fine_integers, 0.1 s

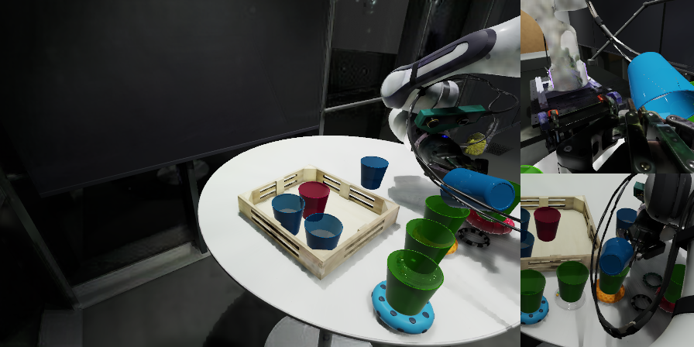R 447 -14 157, -86 49 -11, 50 86 -4, 6. Camera 286 563 448, 76 -42 -49, -51 -86 -4
44685,-1426,15667,-4708,-16257,-3575,562

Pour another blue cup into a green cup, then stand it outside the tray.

46629,-1657,17079,-4807,-17573,-3484,4
